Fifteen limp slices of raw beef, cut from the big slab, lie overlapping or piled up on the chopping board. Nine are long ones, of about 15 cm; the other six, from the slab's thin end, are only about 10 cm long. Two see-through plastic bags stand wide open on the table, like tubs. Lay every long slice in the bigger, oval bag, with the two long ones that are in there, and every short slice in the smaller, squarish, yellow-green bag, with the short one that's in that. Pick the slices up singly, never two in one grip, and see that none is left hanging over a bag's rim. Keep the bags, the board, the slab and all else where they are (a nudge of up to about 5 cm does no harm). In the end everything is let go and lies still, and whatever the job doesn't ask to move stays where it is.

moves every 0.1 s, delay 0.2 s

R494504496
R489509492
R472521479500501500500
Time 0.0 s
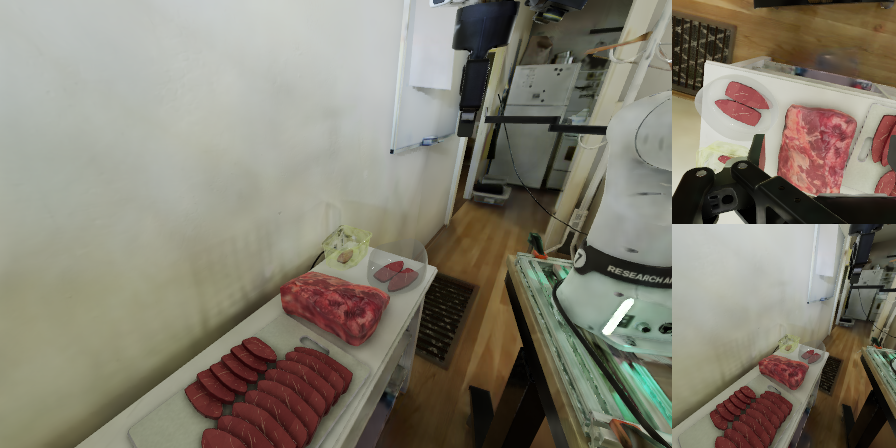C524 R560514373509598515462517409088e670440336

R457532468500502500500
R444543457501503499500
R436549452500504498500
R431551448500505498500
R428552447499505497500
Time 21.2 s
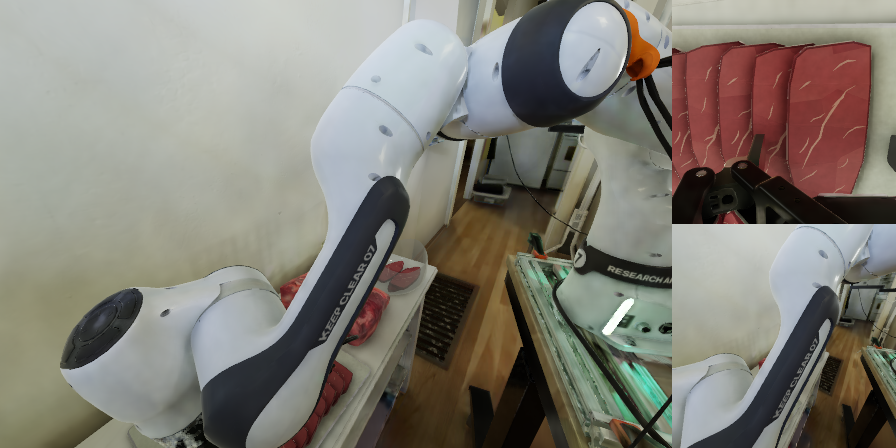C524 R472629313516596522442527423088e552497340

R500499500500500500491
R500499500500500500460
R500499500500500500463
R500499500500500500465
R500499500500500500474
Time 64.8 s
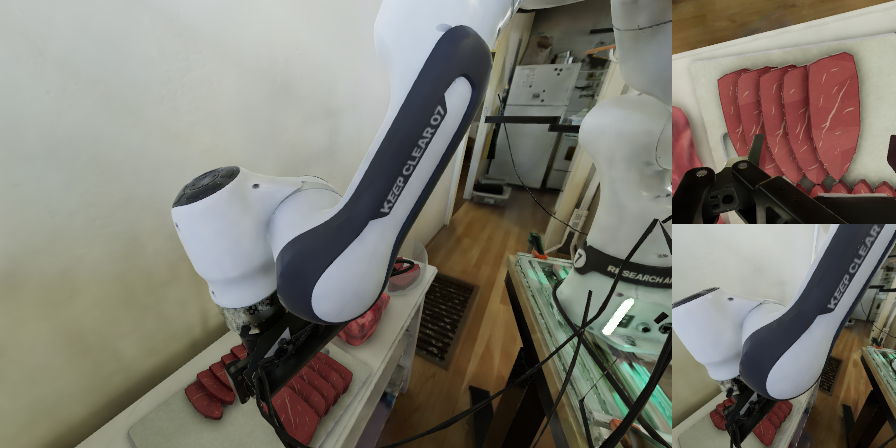C524 R487612327516597516434523428088e564467337

R489539510504496499500
R488524509503498500500
R488510508503498501500
R489502508503499501500
R491499507503499501500
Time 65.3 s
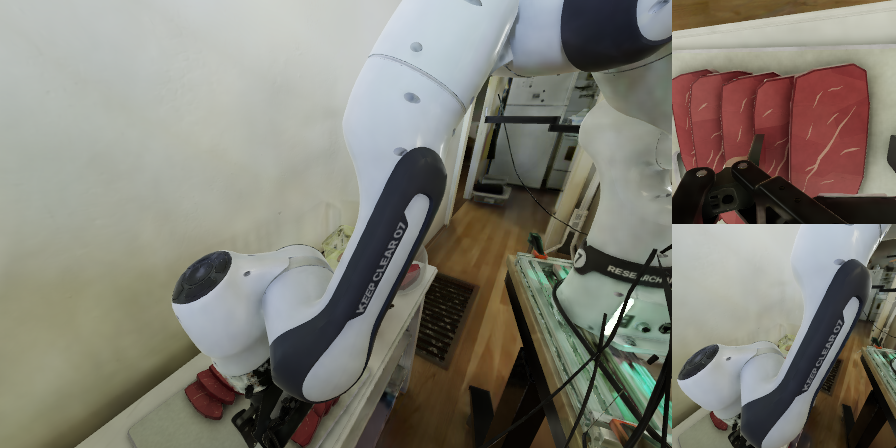C524 R487629328519596519439527425088e557481335

R493498507503499501500
R495498507503499501500
R496499508503499501500
R497499507
R497499506
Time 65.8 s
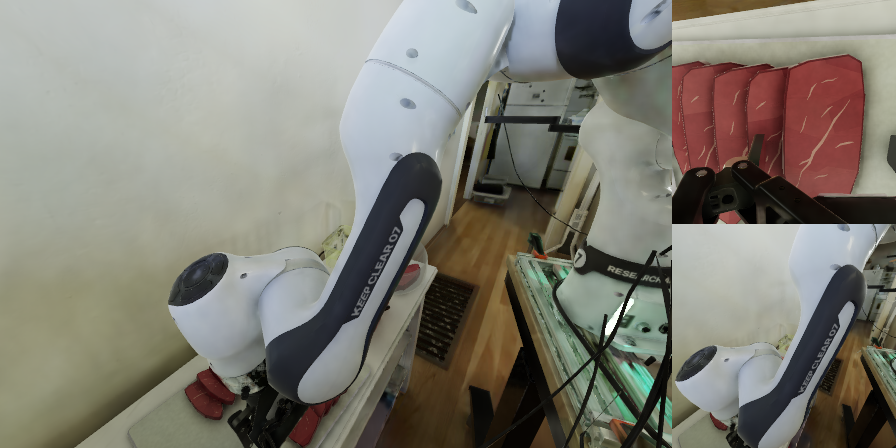C524 R485629328518596520440526424088e557482335

R498500503
hold
hold
hold
hold
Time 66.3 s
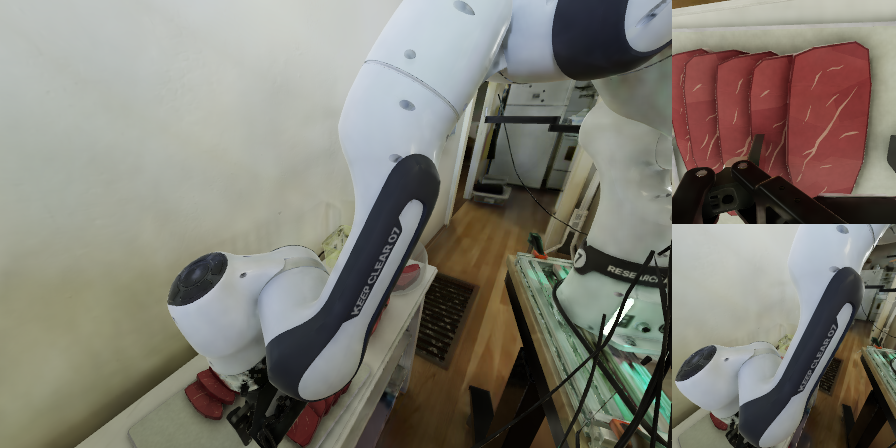C524 R484629330517596521440527425088e556482335

hold
hold
R501499500500500499491
R501499500500500499491
R500499500500500499460
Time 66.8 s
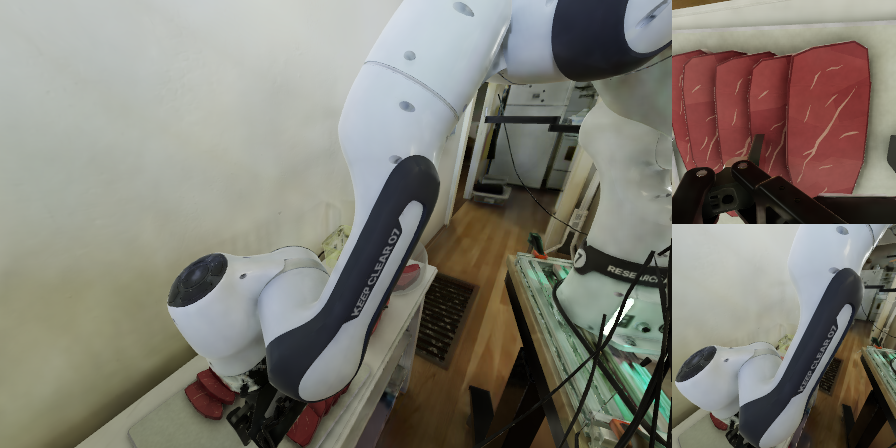C524 R484629330517596521440527425087e556483335

R500500500500500500463
R500500500500499500465
R500501500500499500475
R500501500500500500483
R500501500500500500486
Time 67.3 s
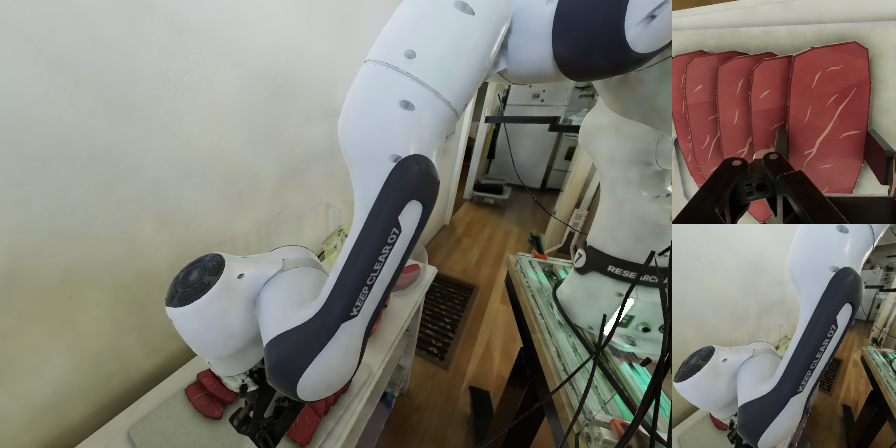C524 R484629330518596522440528425056e556483335

R500501500500500500486
R500501500500500500486
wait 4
R500493500
R500486500
R499465499499500501490
R499443499498500501490
R503419503495500503490
R510403508492499505490
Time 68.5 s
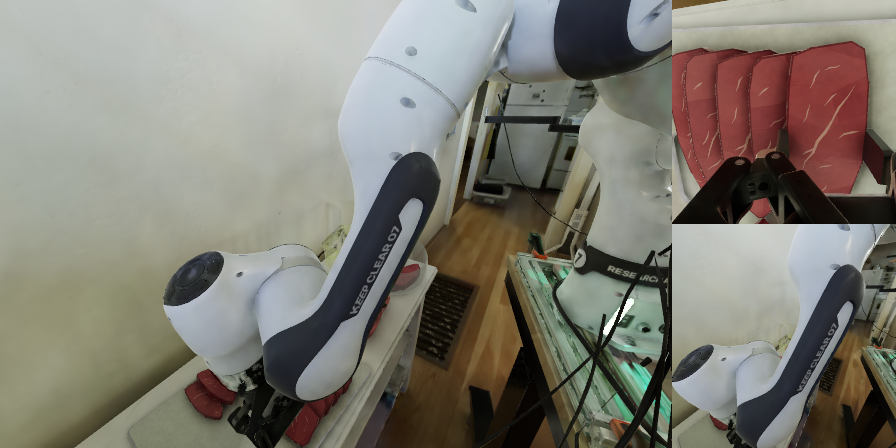C524 R483627329517596522440527425056e557480336

R528410526489499506490
R545423543487499507490
R558449557485499508490
R566469563485499508490
R563482556487499507490
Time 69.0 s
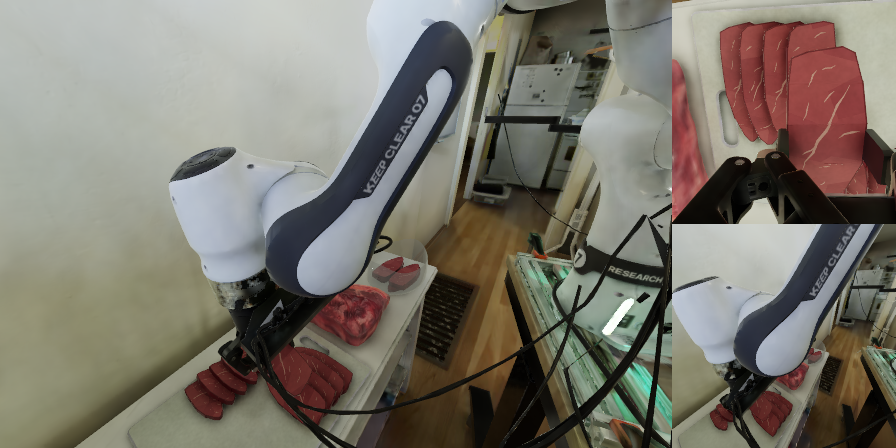C524 R484599339508599513437515424056e568460344

R556487546490499507490
R542487528492498506490
R531487515494498505490
R519486503496498504490
R512486497497498503490
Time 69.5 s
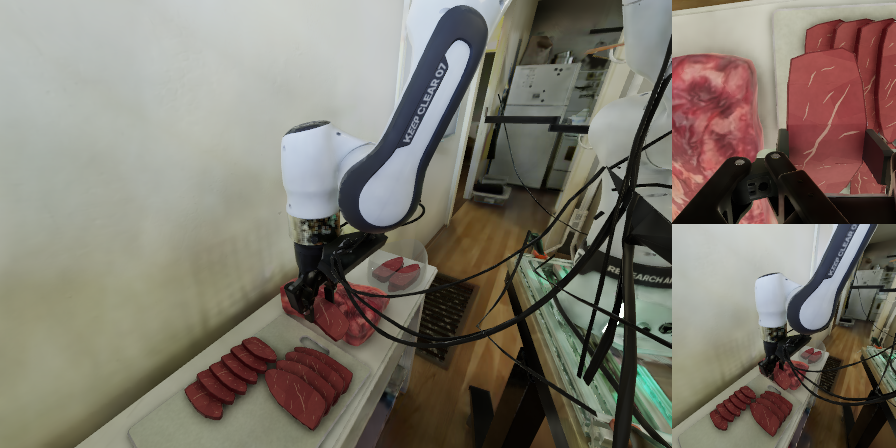C524 R500598359503600503436504423056e577448356

R507487495497499503490
R505488495498499503490
R505489497498499503490
R505489498498499503490
R505490498498499502490
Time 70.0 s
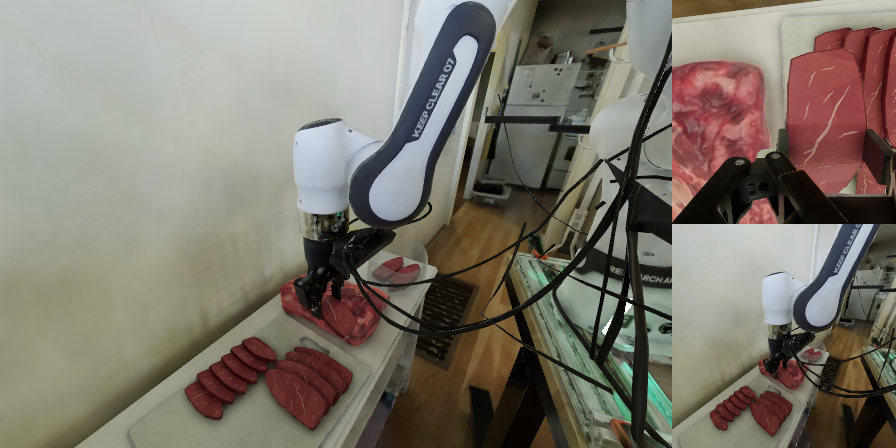C524 R502597359503600502437503423056e579446357

R504492499
R502495500
hold
hold
R499503500
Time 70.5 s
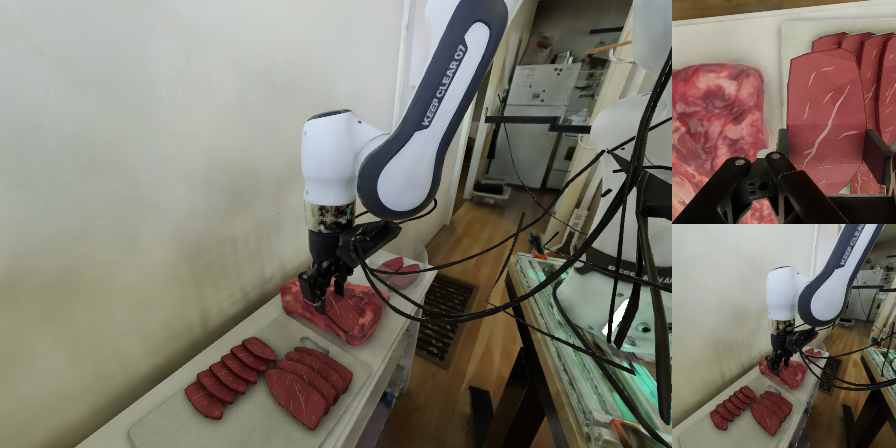C524 R503594359500600500438500422056e582444358

R498503500
R498503500
R498503500
R498503500
R498503500
R498503500
R498503500
R498502500
R497501500
R497500500
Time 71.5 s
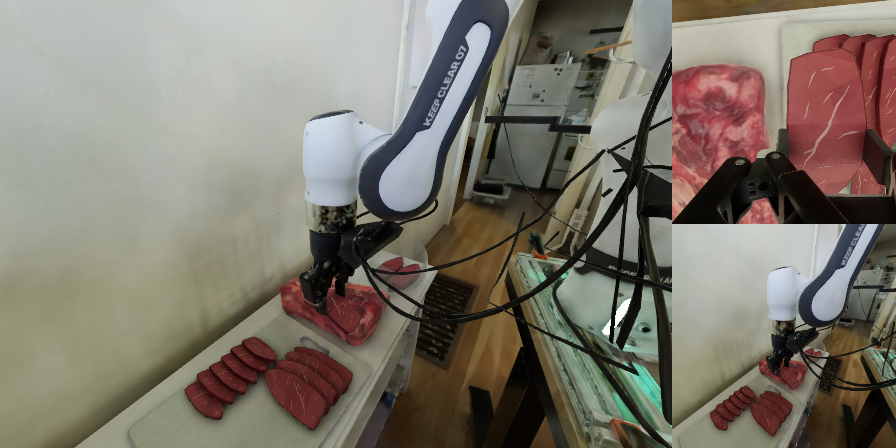C524 R504594359501600500438500422056e582444358

R497499500
hold
hold
hold
hold
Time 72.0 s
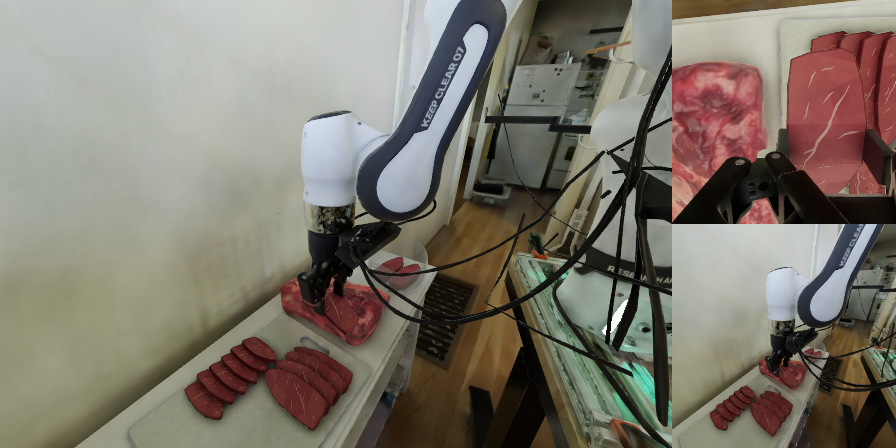C524 R503594359500600500438500422056e582444358

hold
R507500507500503500490
R512500515500506499490
R527500535500516498490
R541499554501526497490
R555497569501537497490
R563493576501545497490
R566490576501551497490
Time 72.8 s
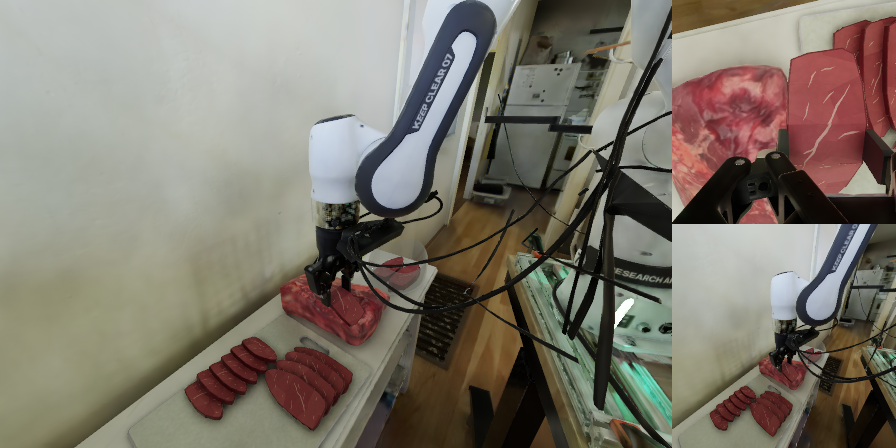C524 R508596369503600500426502433056e583444360

R565489573502555497490
R564489570502557496490
R563490567501558496490
R563491567500557495490
R563491568500556495490
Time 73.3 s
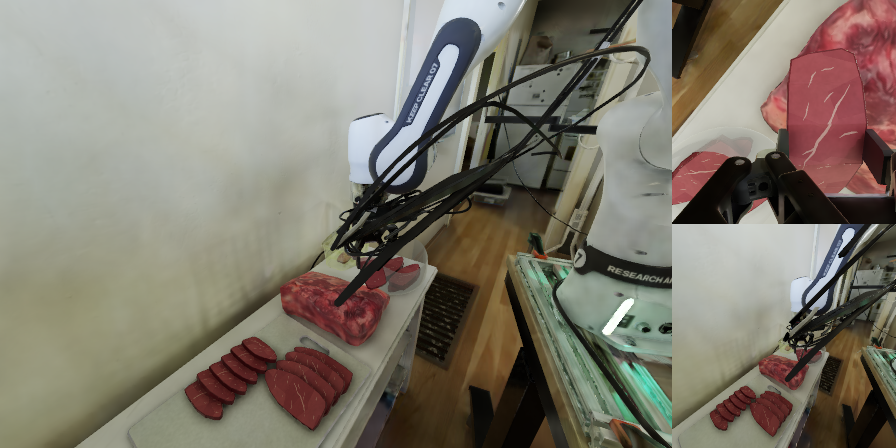C524 R532596404508600498400508499056e589441369

R561495566500551496490
R558498563500546496490
R546518547500535497490
R536539533499526497490
R522559515500515497490
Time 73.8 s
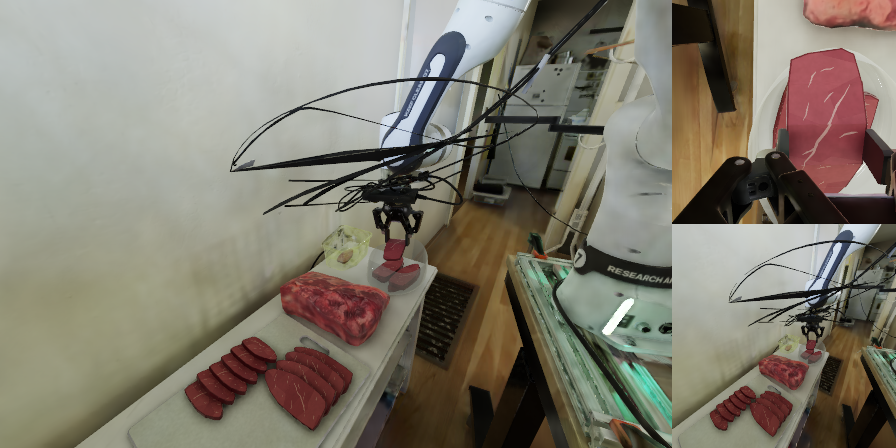C524 R555596431509599492419512557056e591442378

R513573504501507498490
R506568499
R504558498
R502541501
R500527504
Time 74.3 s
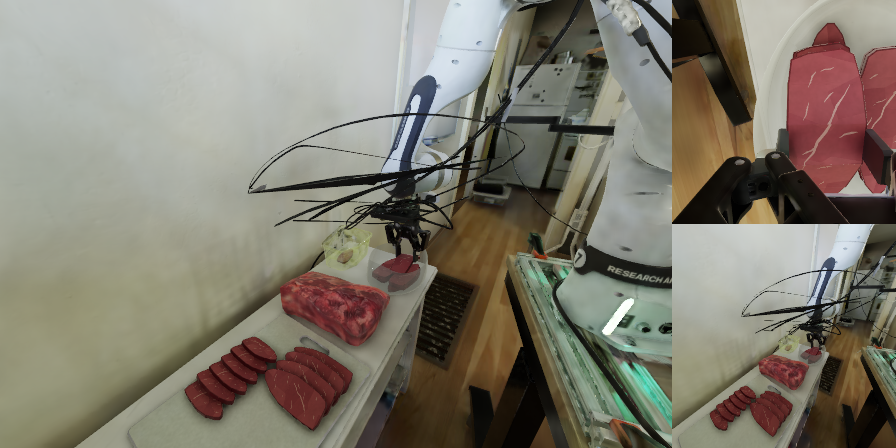C524 R562615432510599490428514567056e583451386

R499513505
R498505505
R498501504
R499499503
R500499502
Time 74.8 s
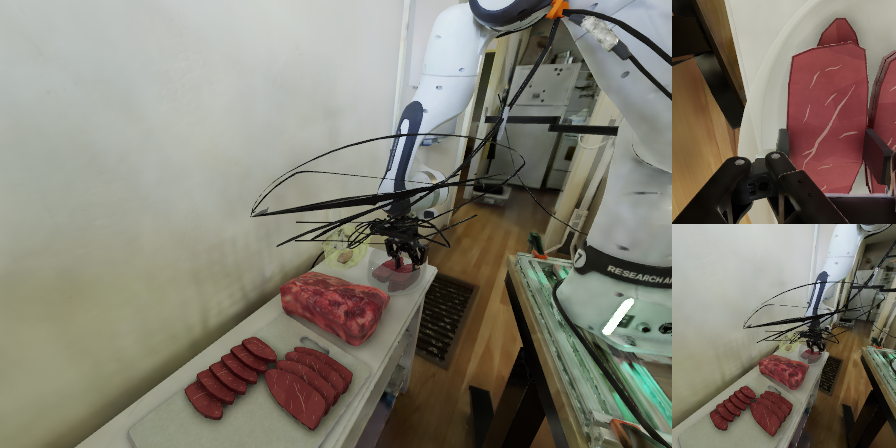C524 R562624432511599490428515567056e578459391

R500499502
R501499502500500500514
R501499501500500500511
R501499500500500500511
hold
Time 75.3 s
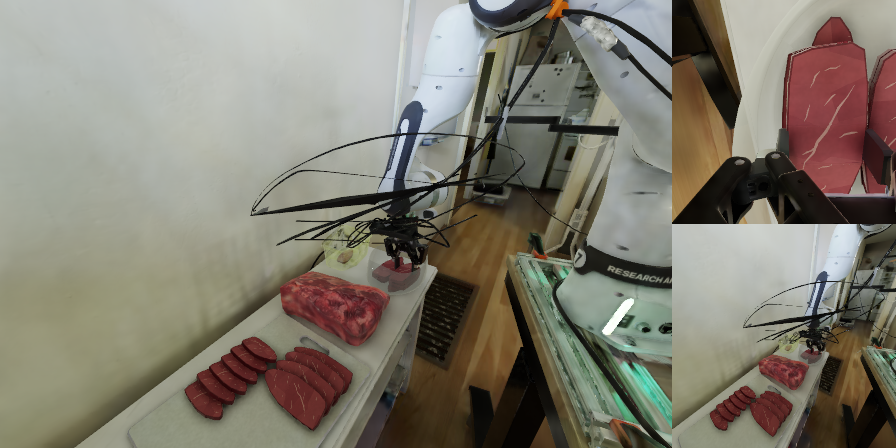C524 R562624433511599491428514567059e578459392

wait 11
R499491500
R498482501
R495458502
R494436501
R484427485499498499521
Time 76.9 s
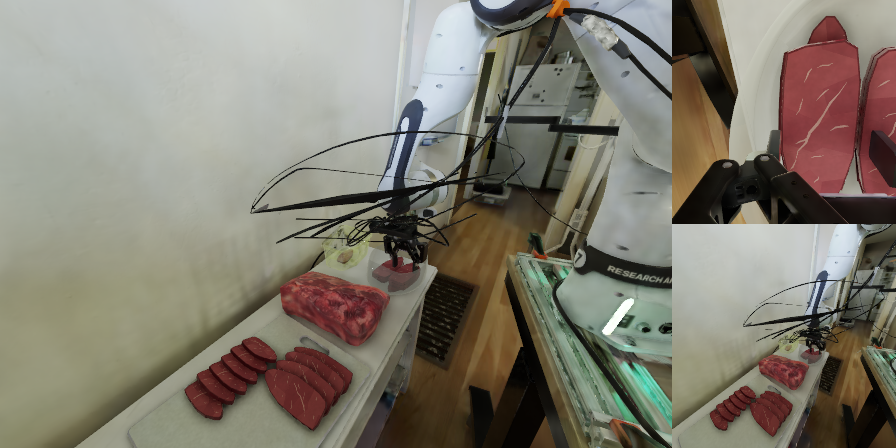C524 R561622434510599491427513567067e581456389

R474426469499496499521
R463445444499489498519
R456464427500482497510
R454483418500476496500
R453494417501472495500
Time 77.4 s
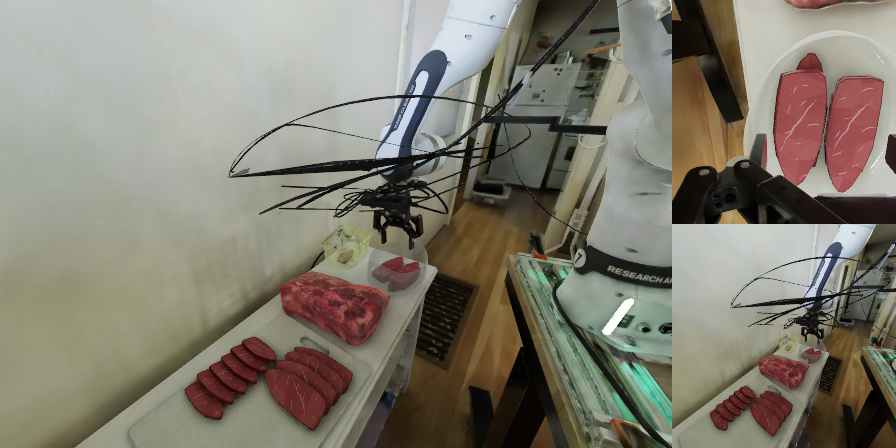C524 R548599425510599492419513557088e588444376

R453499420501468494500
R452500424502466494500
R448499428502464494500
R445500431502463494500
R443503432503462494500
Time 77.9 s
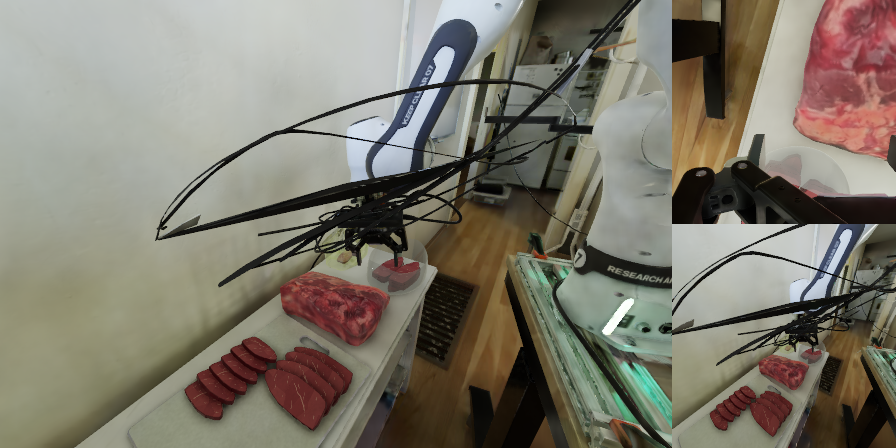C524 R529597391516599498403516517088e586442363

R442506433503461494500
R441508433503460494500
R440510433503460493500
R439514433503461493500
R438518433503462494500
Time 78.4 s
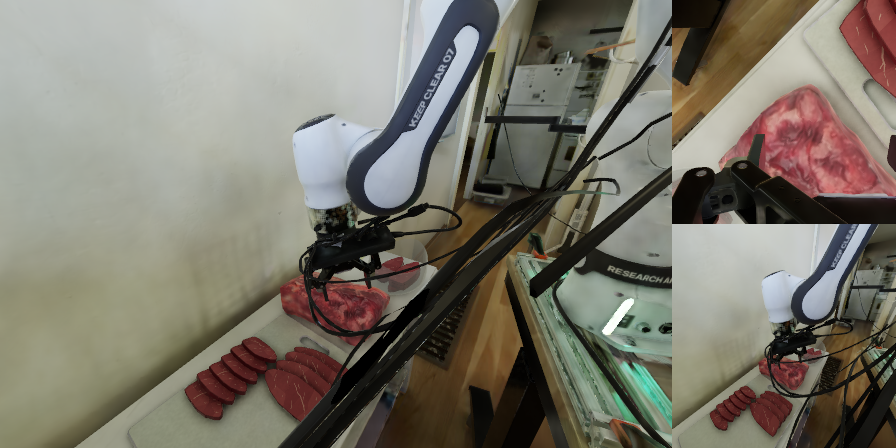C524 R509595361518598508407520468088e579447353

R442534440503465494500
R447549447504468495500
R461569468504472495500
R473583485504476495500
R484580499503484496500
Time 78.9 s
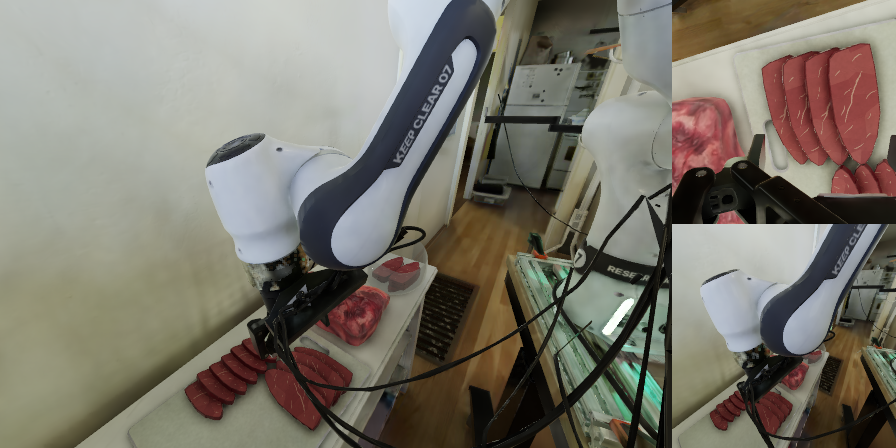C524 R492601338517597516429523434088e569457344

R488571505502491498500
R490552506502495500500
R490536506502497501500
R490521506502498501500
R491512505
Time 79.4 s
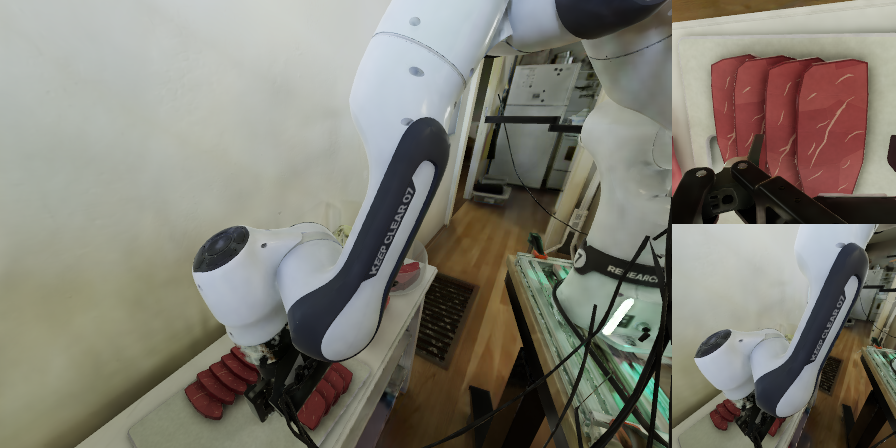C524 R490626335518596520441526423088e558475340

R493508505
R495507505
R496508505
R497508505
R498507503
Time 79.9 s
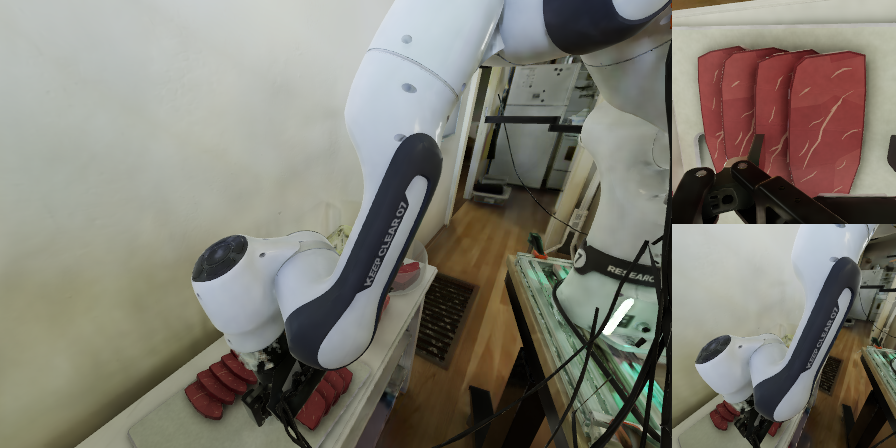C524 R488627335517597520442526423088e557478340

R499504501
hold
hold
R500498499
R501498499
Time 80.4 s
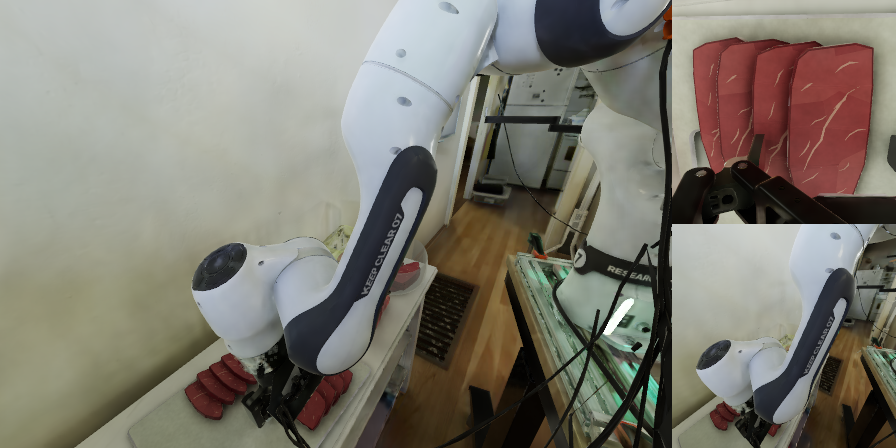C524 R487629336517596521443527423088e556480340

R502498500
R502498500
R502498501
R502498501
R502498500
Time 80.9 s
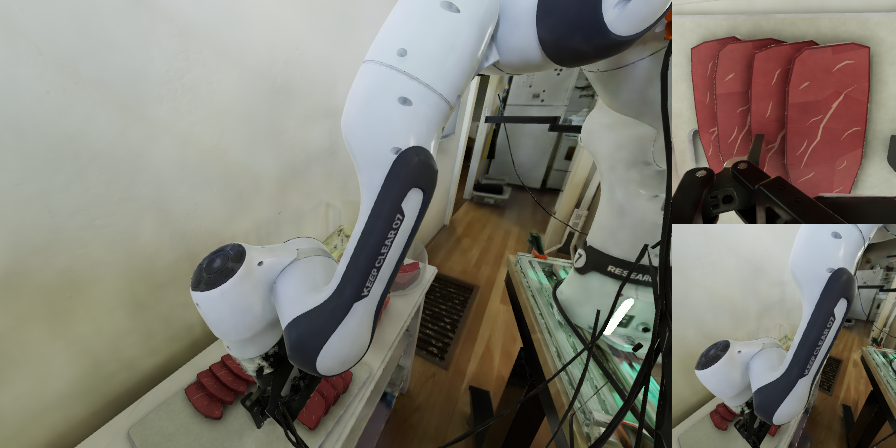C524 R487629336516596522443527423088e556480340

R502499500
R502499500
R501499500500500500491
R501499500500500500491
R501499500500500500460
R501499500500500500463
R501499500500500500465
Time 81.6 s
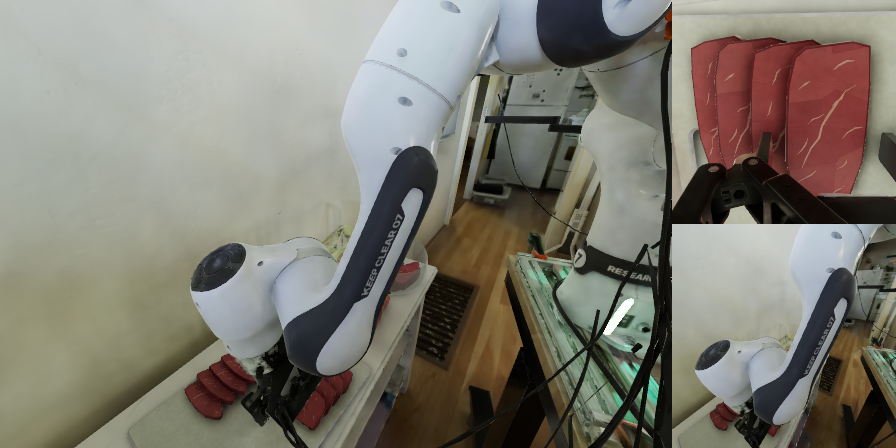C524 R487629336516596522442527423078e556480340

R501499500500500500474
R501499500500500500483
R501499500500500500486
R501499500500500500486
R501499500500500500486
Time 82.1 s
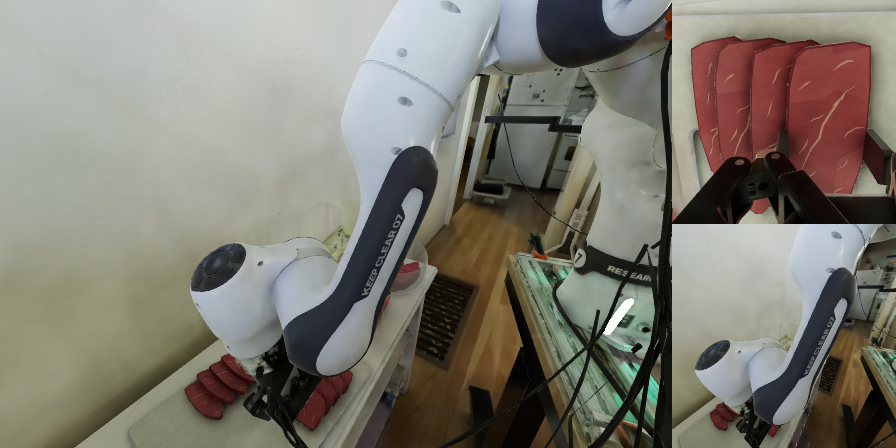C524 R487629336516596522442527423056e556480340

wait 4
R499492500
R499485500
R499464500
R499446499499500501490
R503427503495500503490
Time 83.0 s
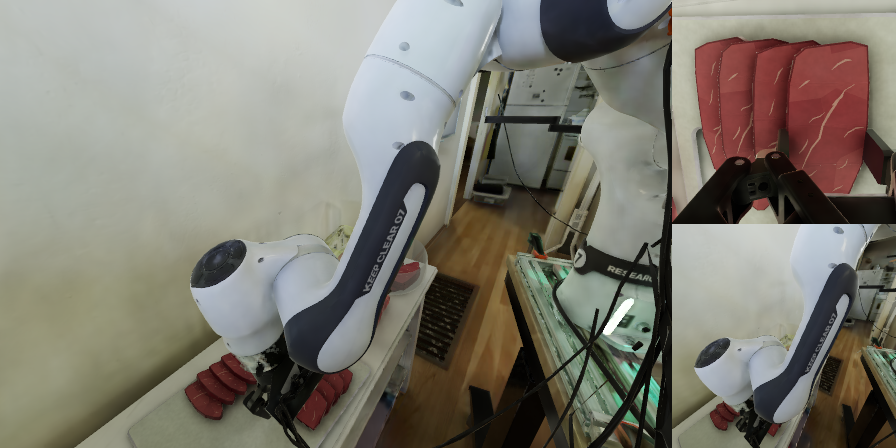C524 R487626336516596522442527423056e559475340

R507414506492500505490
R523422524489499506490
R536434540486499506490
R547459554485498507490
R552479561485498508490
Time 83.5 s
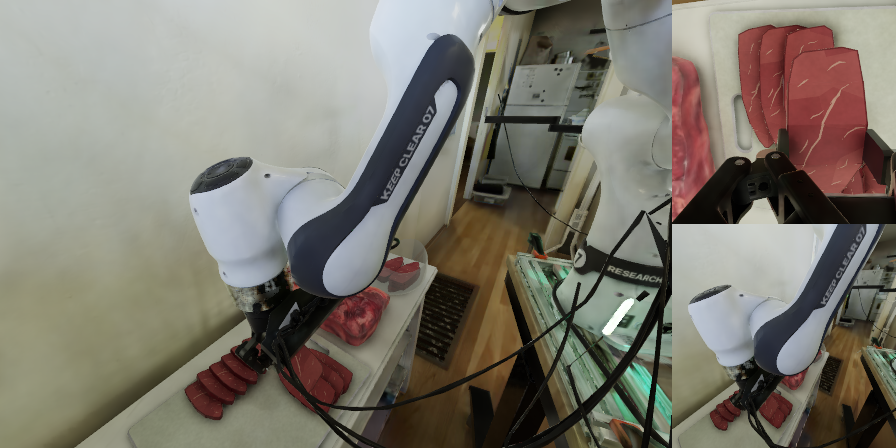C524 R488600341510598516440519423056e569459346

R548492555488498507490
R541496545490498507490
R526496528492498505490
R514495515494498505490
R502494505496498504490
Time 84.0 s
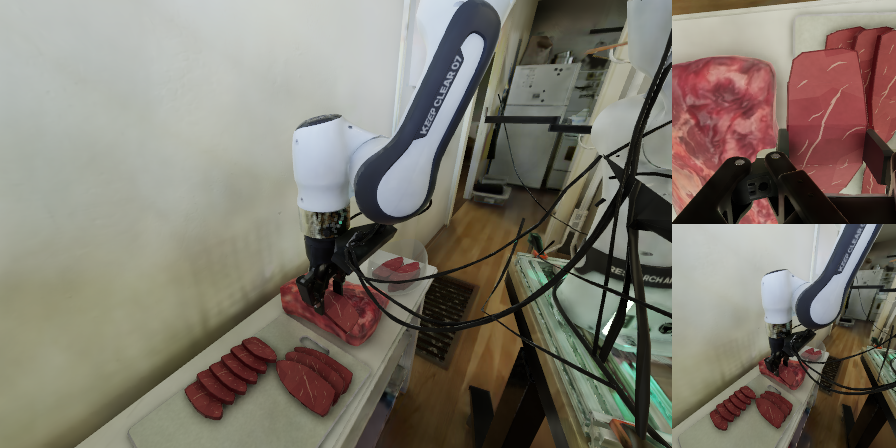C524 R506596364504600504438505421056e581445359

R495494499497498503490
R491495497497498503490
R489496497497498503490
R489496499497498503490
R490496500498498503490
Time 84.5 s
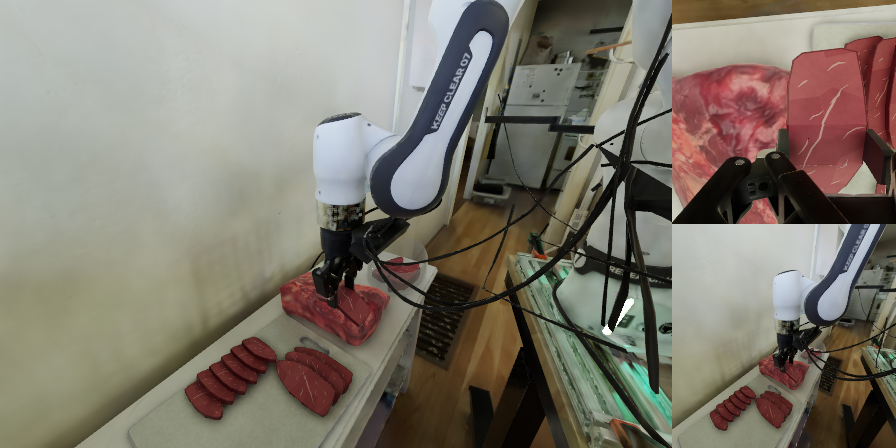C524 R509595365503600502439503421056e584443361

R491497501
R493498501
R495499500
R496500499
R497500499
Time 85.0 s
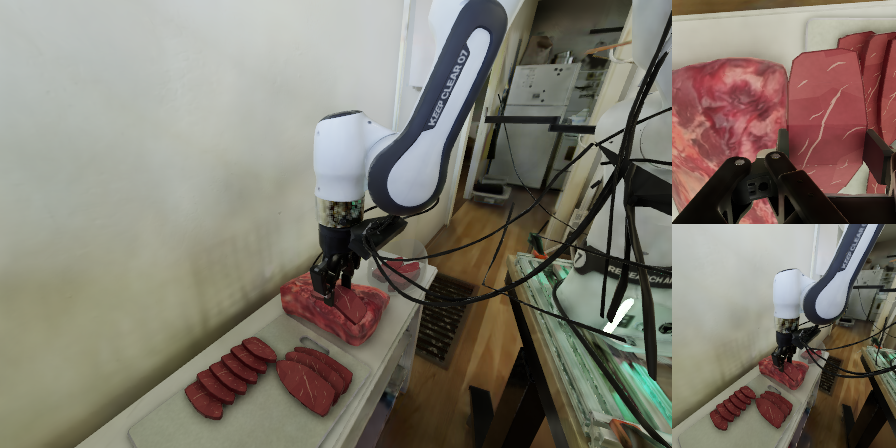C524 R507594365500600500440500420056e584443361

R498501500
hold
hold
hold
hold
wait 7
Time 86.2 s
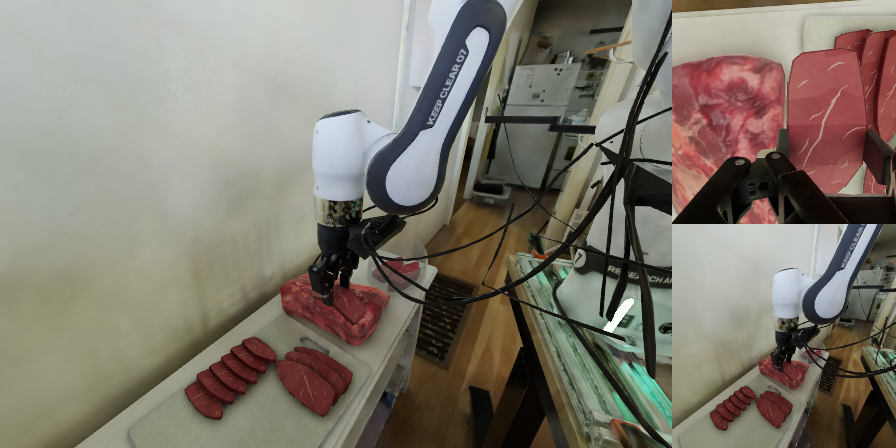C524 R506594365500600500440500420056e584443361

hold
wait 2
R505499507500504500490
R510499514500506500490
R523499534500517501490
R536499551499527502490
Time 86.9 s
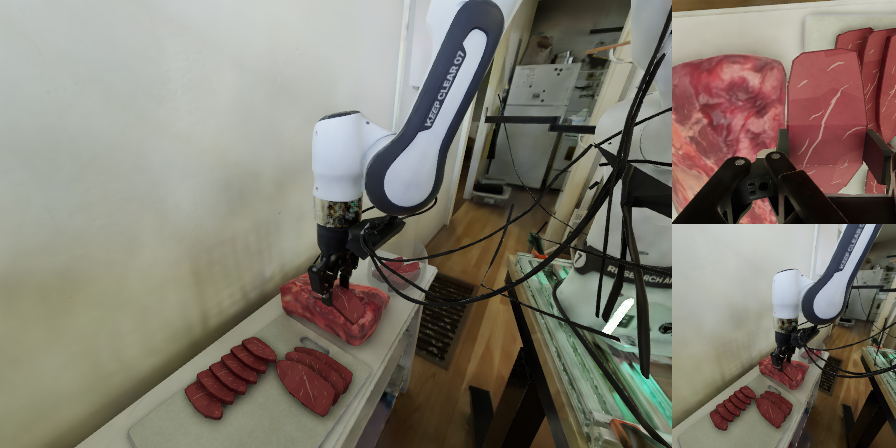C524 R506595366500600500439500421056e584443363

R548498565500539504490
R555494573500547506490
R557491571501553507490
R557490567500555507490
R554489563500556507490
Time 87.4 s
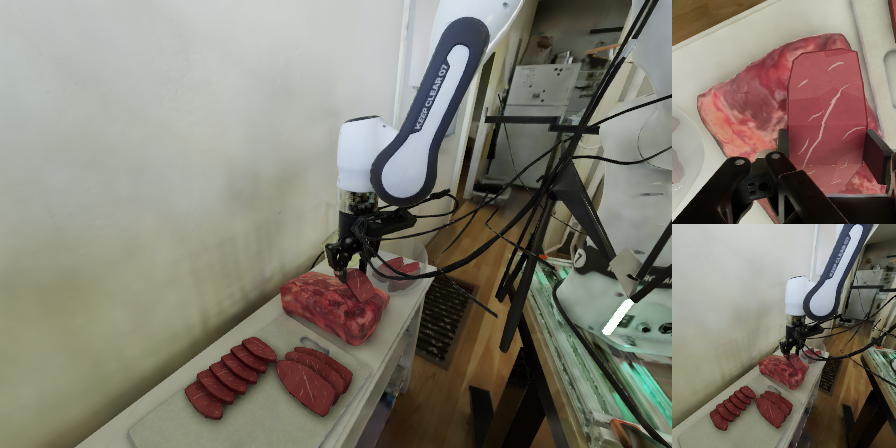C524 R518597389498600500413499451056e587442367

R552490562500556507490
R552490565501556507490
R553491567501556507490
R551496567501551507490
R549500566501547506490
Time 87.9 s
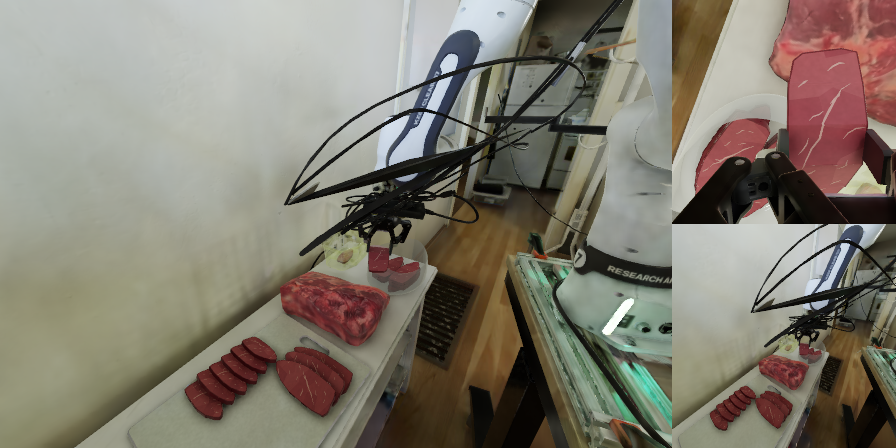C524 R537596417493600504402492520056e593440374

R536521553501535505490
R523542542501525503490
R506562525501514502490
R495574516501506500490
R491568509
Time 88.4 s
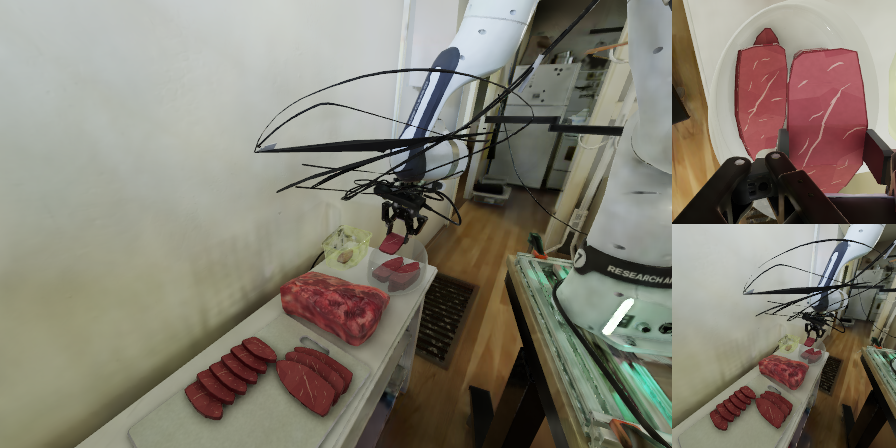C524 R554602441490599508426487566056e594445386

R490557507
R491540506
R492526507
R494513506
R495505504
